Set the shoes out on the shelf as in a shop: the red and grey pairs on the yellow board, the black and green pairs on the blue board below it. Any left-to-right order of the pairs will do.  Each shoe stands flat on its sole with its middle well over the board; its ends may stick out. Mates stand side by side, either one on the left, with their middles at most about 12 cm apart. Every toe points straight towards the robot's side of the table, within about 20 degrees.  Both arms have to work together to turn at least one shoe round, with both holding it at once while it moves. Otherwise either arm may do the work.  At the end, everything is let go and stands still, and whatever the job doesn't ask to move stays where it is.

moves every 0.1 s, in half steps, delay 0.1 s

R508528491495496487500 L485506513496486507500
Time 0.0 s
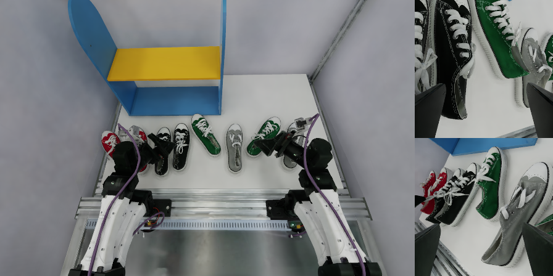C562 R547665334435514574561569540087 L452676333537542583573432502086

R516554483489494473500 L470510526493472515500
R553568489482504451500 L500524531472480527500
R588566500479514436500 L537528530454492533500
R624546514475528427500 L571520529436502540500
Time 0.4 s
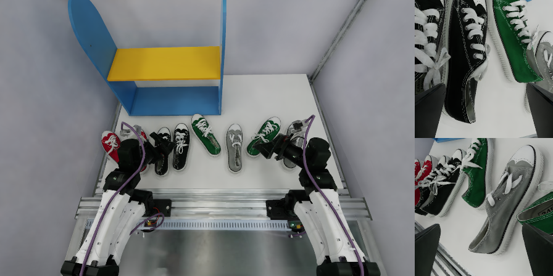C562 R551673333438528573568564534087 L452682334530554579578438513086

R643532522470536420500 L581512532430502542500
R646534517457540421500 L577502533425494543500
R647532511449544424500 L572498528419488542500
R644534504439548430500 L566486524420482540500
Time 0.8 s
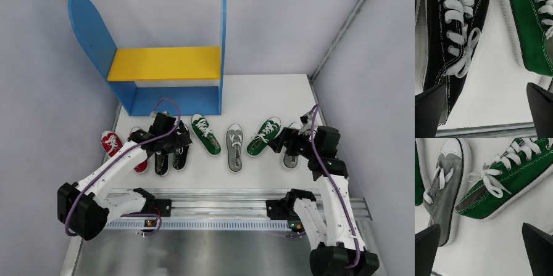C562 R569679338465557574590542510087 L468687341519586548590465527086

R644532498432552434500 L564482518416480537500
R629522511436548446500 L562486523424480531500
R613514524442544457500 L564484528431480526500
R585512532462532469500 L567492543459484512500
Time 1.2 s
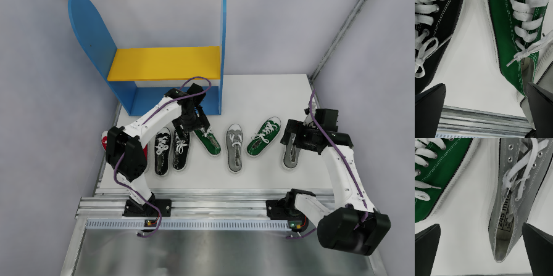C562 R587685341499584553597514479087 L483687353502599517591491541086

R562508538479524481500 L570496558482488500500
R536512516490514488500 L539510520490494498500
R522514503495510493500 L517516497492496500500
R516508499499508494500 L498516471487498503500
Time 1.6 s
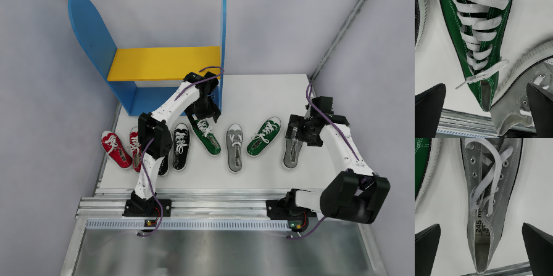C562 R595690345511591539595501470087 L492690365501600508588496547086

R513506499501506496500 L494516468487500503500
R511504498501506496500 L498506473491500502500
R510500502501506496500 L499500477493500503500
R512498502501504496500 L501492484
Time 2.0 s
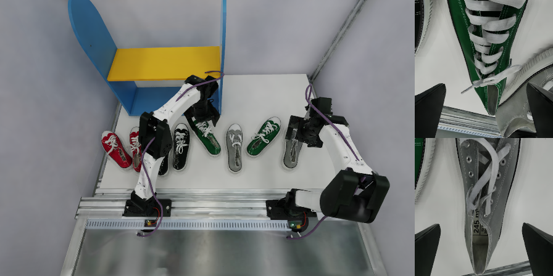C562 R595691344512592538595500469087 L491693362498600503588500547086

R511498504 L503490486
R509498504 L505488487
R509498504 L503490486
R507496504 L503490486
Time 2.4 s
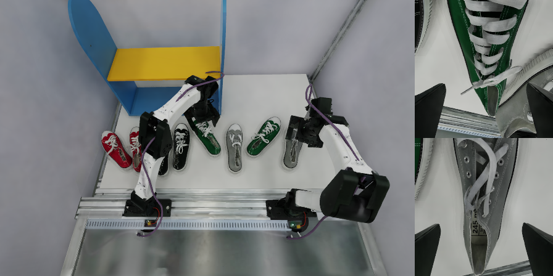C562 R596691344513592538595500469087 L491694362498600503588500548086

R505496503 L501490488
R503496503 L498490489
R499496504 L497490493
R499496504 L497490495
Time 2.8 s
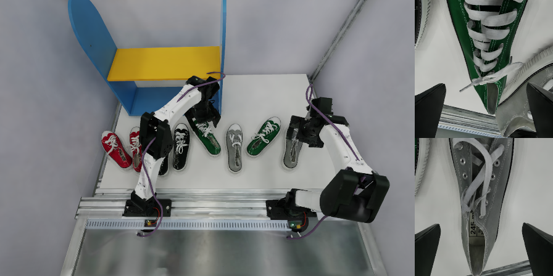C562 R597691344514592537595499468087 L492694361498600502588501547086

R499496504 L498490498
R499496504 L500492502
R499496504 L502492502
R499496504 L502492502
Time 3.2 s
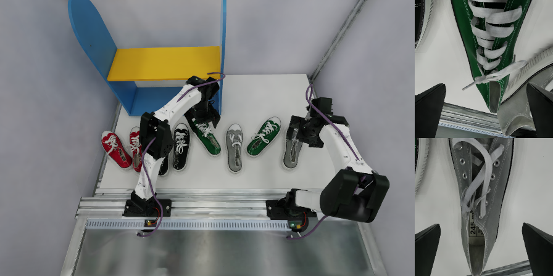C562 R597692344514592537595499468087 L492693360497600501588502548086

R499496504 L501492504
R499496504 L501492504
R500496502 L502494502
L502498502
hold
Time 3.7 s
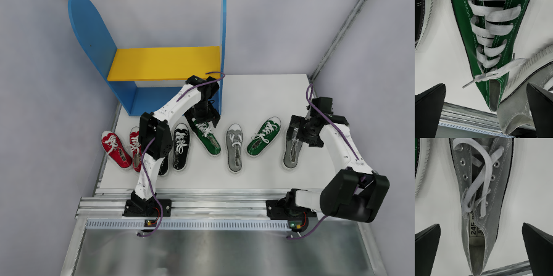C562 R597691344514592538595499467087 L492693360498600501588501548086

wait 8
R504502521511500498500 L513510523510500492500
R507504542521502496500 L528520543519502488500
R510542539519502496500 L523560536517502489500
R508586522513502499500 L510602519507504495500
R502618488498502502500 L493626492495504503500
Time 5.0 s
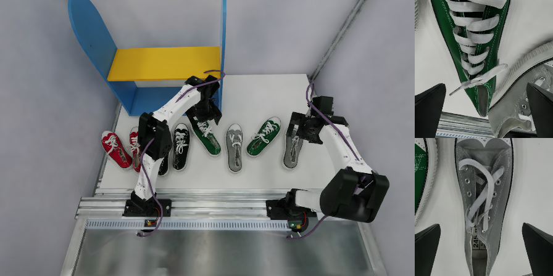C562 R598692349516588545595500467087 L494695364502600508588494547086

R498624471487502503500 L487626483491504506500
R499592475489502502500 L490600488493504505500
R499566484493502503500 L492580490493504505500
R499542487 L493562492493504505500
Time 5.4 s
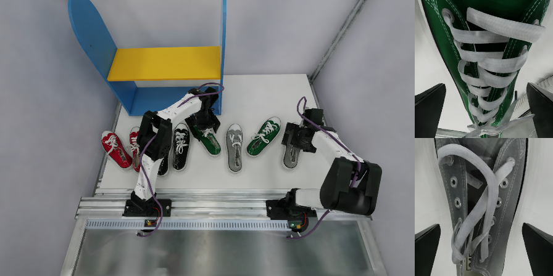C562 R597708346515591540594499467087 L492708361500600505588497548086

R499532485496502501500 L490554490491504506500
R497528483 L489552485491504506500
R497524483493502503500 L487552483488504508500
R498524481493502503500 L485552483488504508500
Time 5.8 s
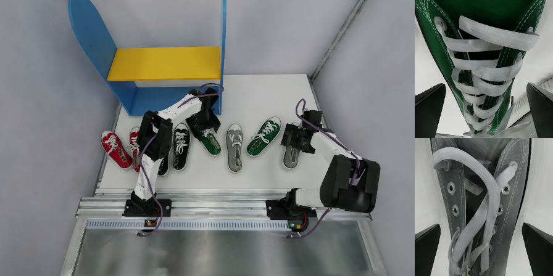C562 R597710346515590541594499467087 L493709362501600507588496548086

R496524481493502503500 L487550485488504508500
R498522481493502503500 L487550485488504508500
R496522481493502503500 L487546485488502508500
R498520481494500501500 L490536488491502506500
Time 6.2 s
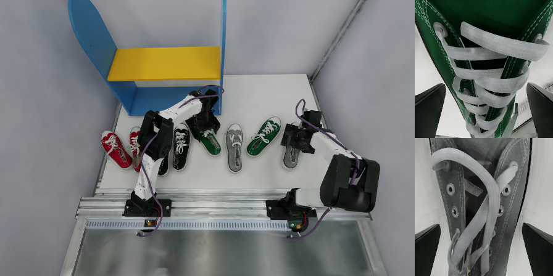C562 R597710346515590540594500466087 L492712361500600504588498547086

R499514487 L493516494
R499506496
L499494504
L500494502
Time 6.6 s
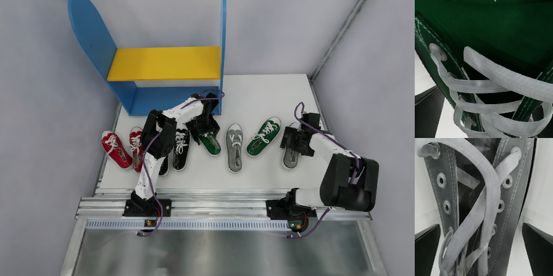C562 R597713344514591538594499466087 L492716360498600501589501546086

L500494502
L500494502
L500494502
L500494502
L500494500
L500494502
L500494502
R500500498 L500494500
R499500496498500502500 L500494498
R497498483491500502460 L492486488495500503460
R494494468485500503460 L486478479491500506460
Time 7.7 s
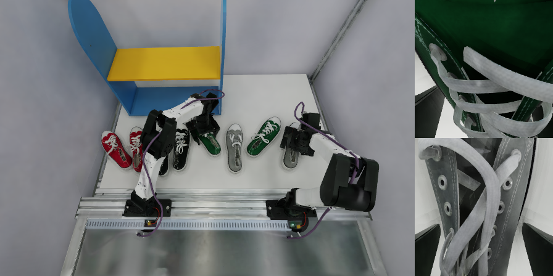C562 R597713344515591538594499466082 L492716360498600501589501546082

R491472467485494503460 L482452478491506506460
R487448467485486505460 L485426483495512505460
R481430447487460505460 L484400480498538500460
R475414435492436507460 L487384483503560495490
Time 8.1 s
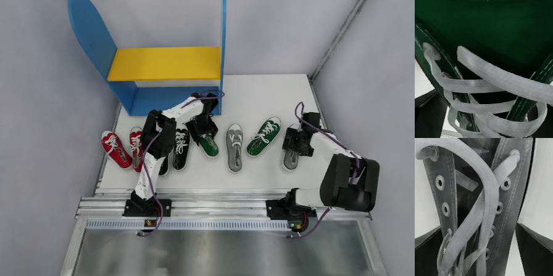C562 R596712340513594533595498468072 L490713357495600496590506543077

R472408418504412509490 L481374465504584493490
R471410406510398508490 L478368448504602491490
R469420404512388509490 L483372437504614491490
R463436402512380509490 L488380432502624492490
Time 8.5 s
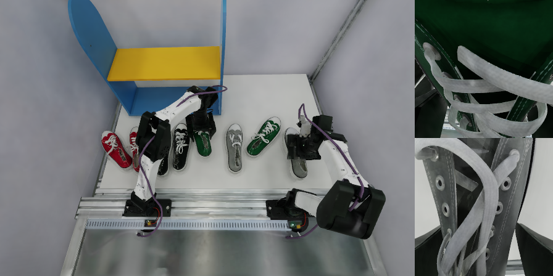C562 R595701328500594534600500501072 L487700353496600497599504510077

R458452411509376508490 L491396435502628492490
R455458425510374508490 L492408439501630494490
R452462447513372507490 L497416446502632492490
R455462464517372506490 L502418451504634491490
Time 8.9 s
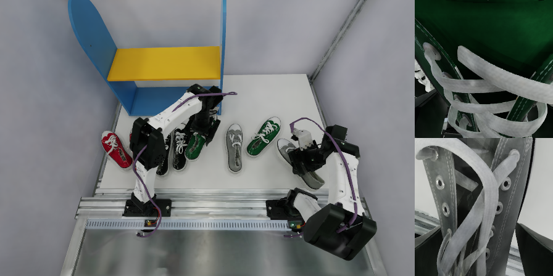C562 R592696314482594529587502550072 L486688344497600497589501454077

R451470490522374505490 L507426457504638489490
R448480505522376505490 L511434459504640489490
R436498531519380506490 L516448464504640489490
R428512552519382506490 L517460467504642491490
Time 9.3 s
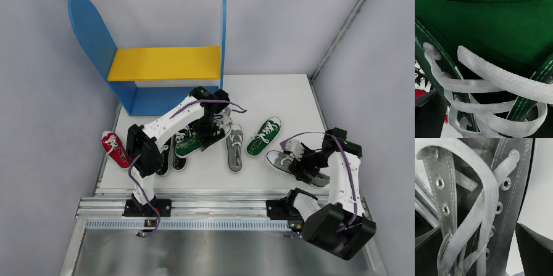C562 R589695311470594518547498588072 L487680338500600499545499410077

R415530562514394511490 L521478470504642493490
R412544569512408513490 L526492475503644495490
R423552555505434513490 L532508484506642493490
R437556538503456513490 L542518495508642490490
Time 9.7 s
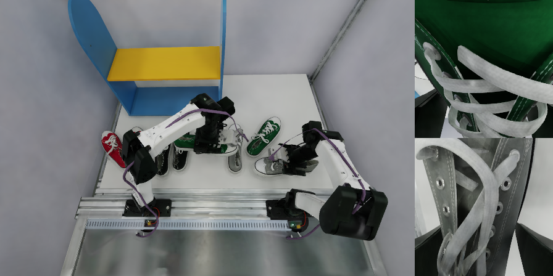C562 R579702318465594501496498600072 L489678333500600498481498402077

R459550510499478514490 L547538510511636486490
R470544487495490513490 L557550522514630483490
R473528482493494513490 L552576536514612484490
R474514480493494513490 L547596547511598486490
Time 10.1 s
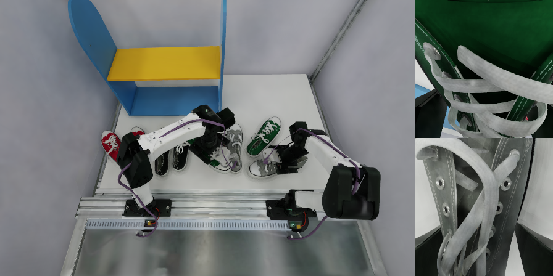C562 R576712321464593496484498599072 L491687333500600498428498431077

R475502482493494513490 L531608547506568489490
R476502479491494512490 L514614548504542493490
R474500476491494514490 L507606536501522496490
R475500472489496514490 L508598520498512498490
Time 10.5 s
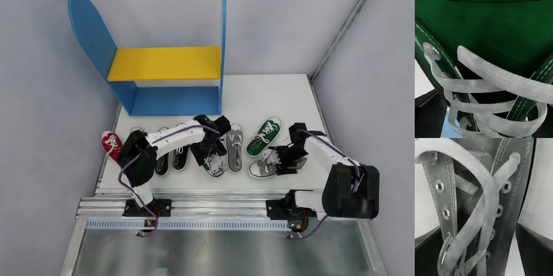C562 R576713321464593496484498599072 L492703337500600499410500456077

R474486449479496514515 L507572506496508499490
R473474427468496514515 L507552497496506499490
R472432429468496514514 L505534495496504499490
R476390440475498513500 L503524495
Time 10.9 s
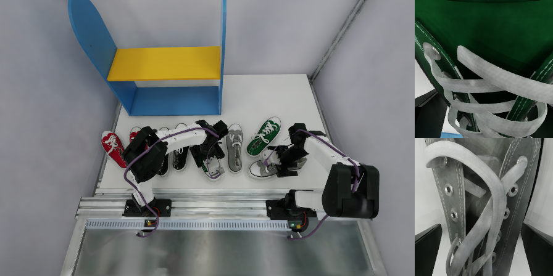C562 R575712319464593492483502599085 L491713338499600498409498459077

R476364480489512512500 L503516495
R476360515504528511500 L503514495
R476398534502562511500 L502514492494502501490
R475434540498590512500 L498514491493502503490
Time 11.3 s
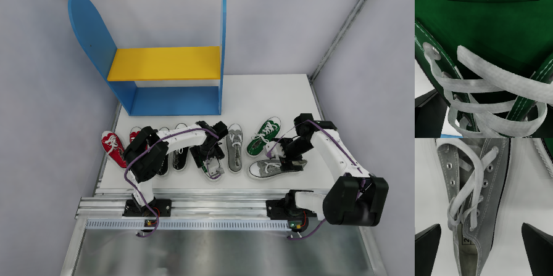C562 R575695322463593498489498599086 L491714339499600498409499459077

R471462539493614513500 L484502478488502510514
R471468551498626512500 L468486467485502515510
R473468560504632509500 L468440467485500515510
R480470563505638507500 L471398471487500512500
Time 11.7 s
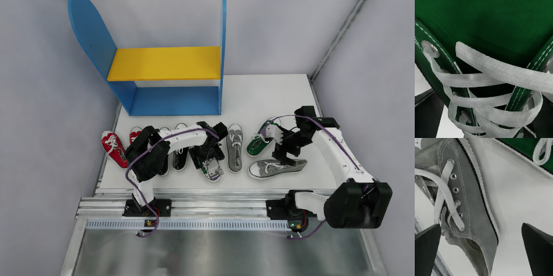C562 R573691329465592514536500593086 L489715337496600495409495460085

R482474564507640508500 L490368479489484502500
R487476563507644508500 L509356488494470491500
R487478563507644506500 L523386489490434481500
R489478563507646506500 L524426485480404477500
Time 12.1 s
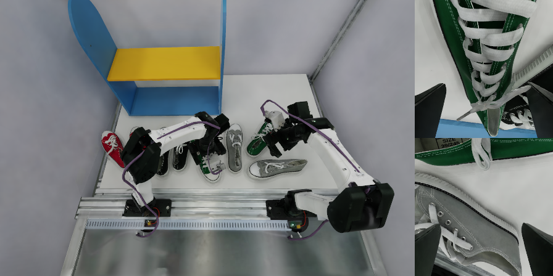C562 R570689337480592533584499555086 L491699337498600493411495455086

R488478565507646504500 L523458489473378472500
R490476565510646502500 L527470500470362467500
R491474563510644500500 L532470513476352458500
R492474558509640498500 L540466523484348452500
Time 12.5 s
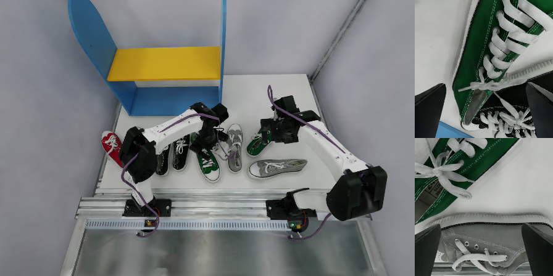C562 R568689345504593537600498494086 L493694337514598487444497417086

R487476563508616500500 L535460526495348446500
R482476566510594500500 L528458524499348445500
R485490552510562500500 L519456527510346443500
R491502535509538498500 L513458533518344445500
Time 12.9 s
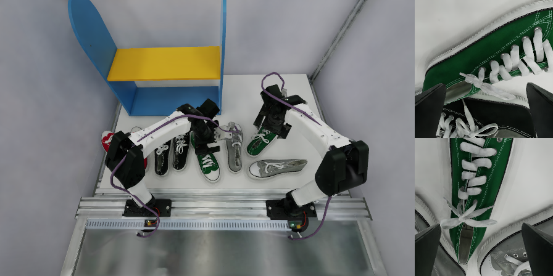C562 R564688356522592533584500445086 L494692338536593502510499400086

R501514506501520494500 L500462537527340451500
R508520493497510493500 L490462539534336454500
R508514491497506493500 L486464530543338460500
R508510490497504493500 L477466522548340465500
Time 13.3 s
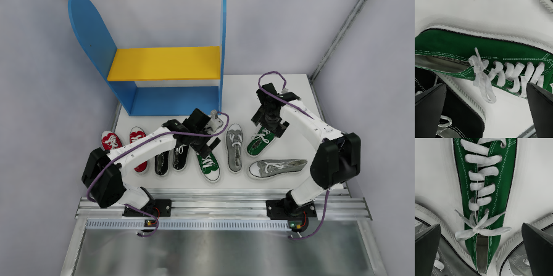C562 R563690359525592531577501436086 L490690338535586537572501430086

R508504493499502494500 L468470514553346472500
R506502493499502494500 L462472506556352479500
R506502493499502494500 L457472499555364489500
R506502493499502494500 L456474495551374501500
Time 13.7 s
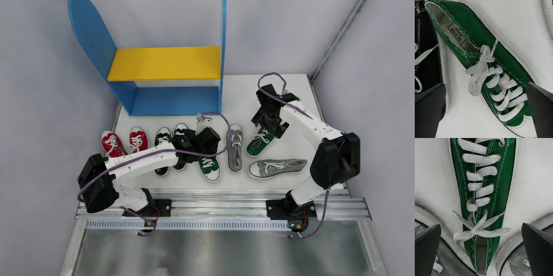C562 R563691358526592531577500436086 L488689335507575566599503486086

R506500493 L490464510549396502500
R505500495 L516456520549414500500
R503500495 L531468527544442497500
R503500495 L531486527536464495500
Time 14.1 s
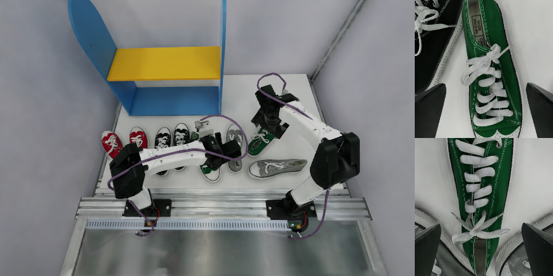C562 R564691358528591531576499435086 L491689334473565571595504532086

R501500494 L506498520527480500500
R501500494 L497502516522490505500
R501500496 L493498513519496506500
L493494513517498508500
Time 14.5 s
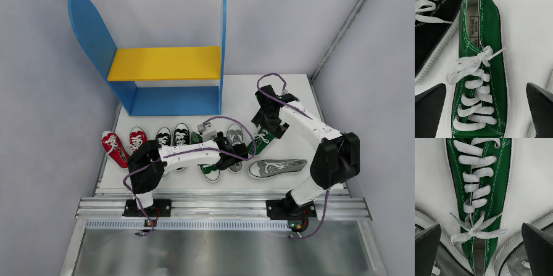C562 R564691358528591531576498435086 L493691335466561571590500543086

L492492510517500508500
L492492510514500509500
L492492510514502509500
L492492510514502509500
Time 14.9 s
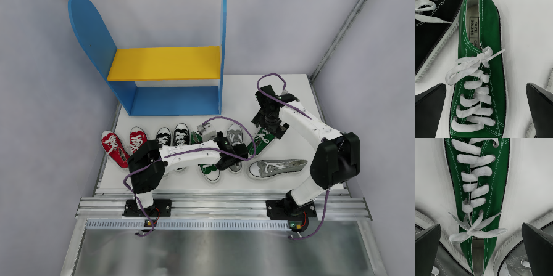C562 R564691358528591530576498435086 L493691335465561571590499544086

L492492510514502509500
L494492509512502509500
L496492507511502506500
L497494505507500506500
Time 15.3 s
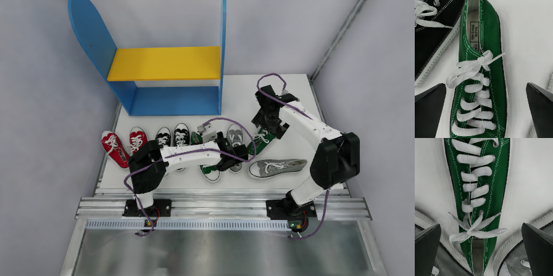C562 R564691358528591530576498435086 L492691336464557574590500544086

L495494503
L498496502
hold
hold
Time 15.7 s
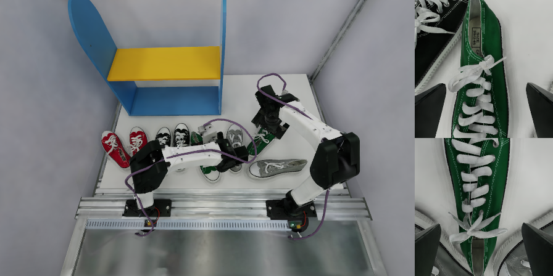C562 R564691358528591530576498435086 L491690337463554575590501544086

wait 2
L504498501
L504498501
L504498501
L504498501
L504498501
R492504521509500504500 L519508506502502488500
R485510540519500508500 L534518511506504481500
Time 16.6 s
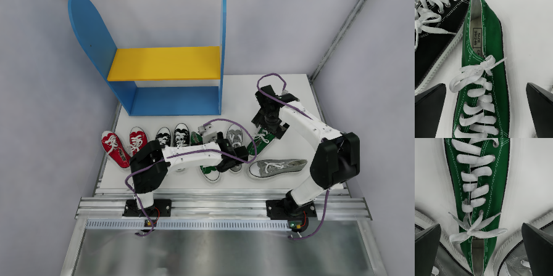C562 R564691358528591530576498435086 L491690337463554575590501544086

R486548538517498506500 L527550508506506483500
R490584529513498505500 L510580500502506490500
R498602508502498500500 L484598490498506502500
R501604496496498499500 L474594486496506507500
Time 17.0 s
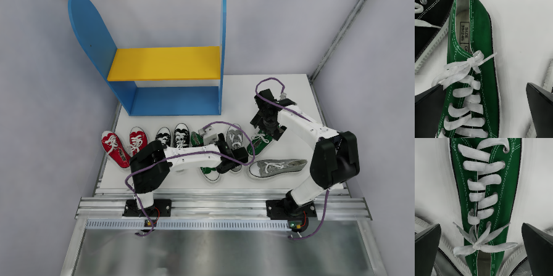C562 R563698359527590534576501435086 L494696338467555577590495543086

R500576500498498500500 L480576490496506507500
R500554502500498500500 L486560491497504505500
R498530508 L493540494
R498520508502500500500 L493530494497504503500
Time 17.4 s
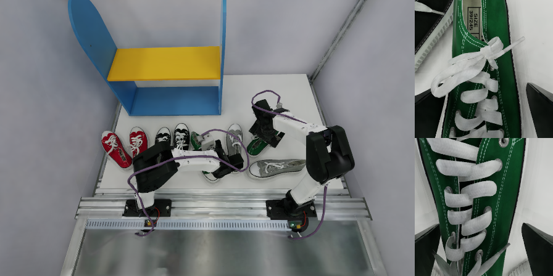C562 R564710357529591530576497435086 L491706336466555576591498542086

R499514506 L491522494497504505500
R499512504 L489518494497502505500
R502508502 L489518494497502505500
R502508502 L487516493497502505500
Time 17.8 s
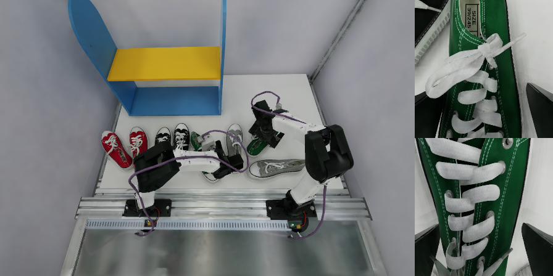C562 R564712357529591530576498435086 L491707336466555577591498542086

R504502489494500499460 L480508490496502511460
R509496477488500498460 L470498486493502515460
R509472475487492495460 L491470496496508511460
R507446477485484495460 L505448503496514509460
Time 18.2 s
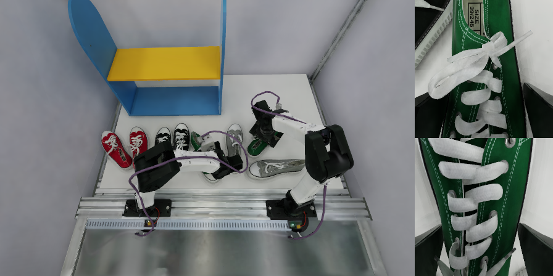C562 R564712357528591530576498435077 L490708336466555576591499541079

R504416489488458498460 L535428536501530504460
R501388506493434503490 L565412569507544497490
R503368525504408509490 L567404610513552488490
R507358532512392513490 L553406638518556483490
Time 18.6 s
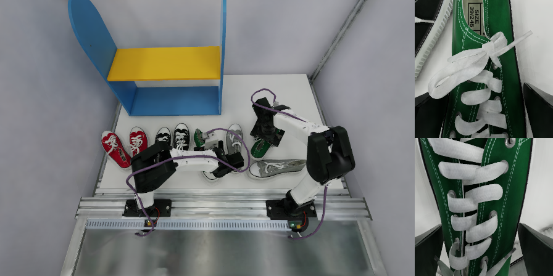C562 R564705353524594525586490451077 L493704339473555579596506529079

R517372526516380512490 L517424651517558489490
R519390514516372510490 L501436651518562494490
R515414505514364509490 L489444639516548493490
R514428503516362510490 L481444627519534490490
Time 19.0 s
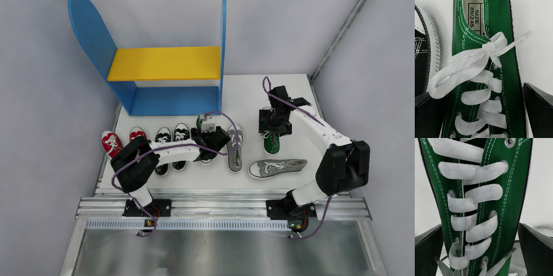C562 R567691354504595533600497498077 L489702358489557582599506509079

R511440504518360510490 L495438593519522486490
R510448502522360511490 L509440563520514484490
R505458503524360511490 L523444536518512483490
R502468502524362513490 L528446524518510481490
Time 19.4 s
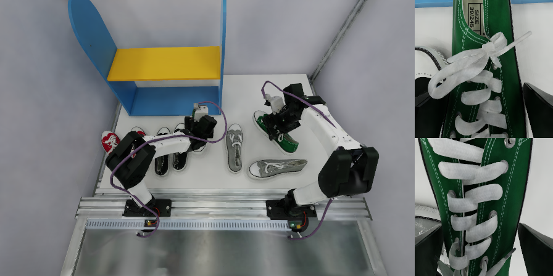C562 R572688351482595525584501554077 L483702369494557582600508502079

R499482506524364513490 L526448524518506481490
R496498507522366513490 L524448523518504481490
R494522511518368512490 L523446525518504481490
R490536510516370512490 L523446525519504479490
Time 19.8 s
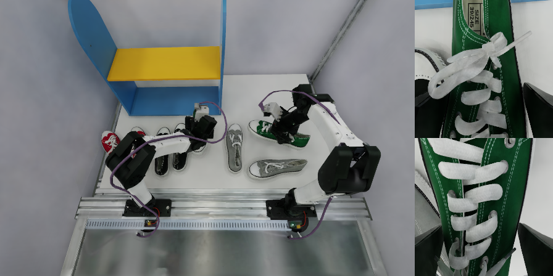C562 R576689349468594513540500592077 L484702369495557582600509500079

R483548515514382513490 L522448523516504481490
R475558519514394513490 L518452520516502483490
R469562520511422515490 L513464515511500488490
R466568517509446516490 L508480510508500491490
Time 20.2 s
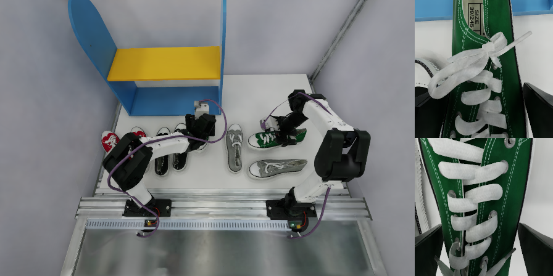C562 R577699350465594495488501599077 L487697371501552585600503498079

R471566504503468515490 L503496505
R472562496499480514490
R475544491497488514490 L498504500
R476530489497494514490 L496506499
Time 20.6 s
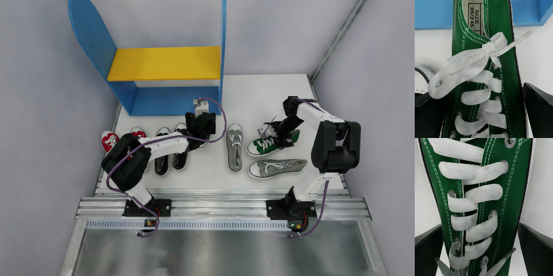C562 R576710350465593489472501596077 L488694372502550587600499498079

R478516489497496514490 L497506497
R476516487495496513490 L498506498
R477512485495496513490 L498504498
R475510484493496513490
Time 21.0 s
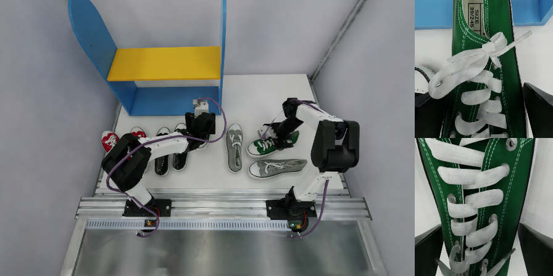C562 R576711350465593489472500596077 L487695372502550587600500498079

R475498464485496513514
R475484446477496513510
R475442444475498513509
R474400448477498513500
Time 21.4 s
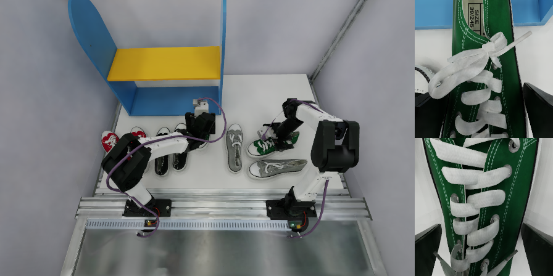C562 R576711348465593487471502596085 L487695372502550587600500498079

R477370473487506514500
R479358502499516514500
R503378523503544513500
R526406530499570514500
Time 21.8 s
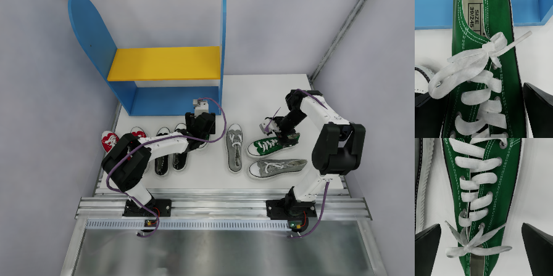C562 R575696350464592487473503596086 L487695372502550587600500498079

R558428537493594515500
R584436548493610515500
R591436560495618515500
R592444567495620515500
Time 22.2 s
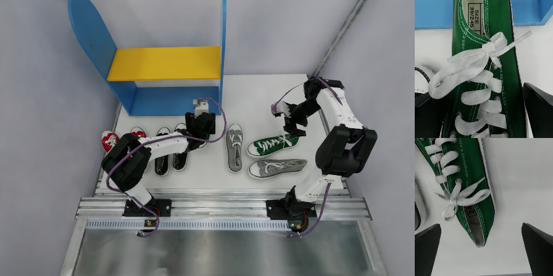C562 R586685357462592506514500599086 L487695372502550587600500498079

R590452566496618518500
R591452571499618516500
R591452572505604513500
R589452572510590508500
